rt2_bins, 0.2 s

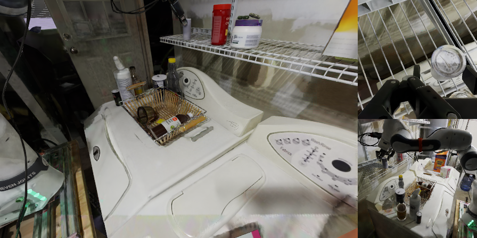R 788 142 381, 48 -17 -86, -42 -90 -6, 61. Camera 274 -544 437, 44 66 -60, 81 -58 -4

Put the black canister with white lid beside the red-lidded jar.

0 109 139 141 126 127 118 81
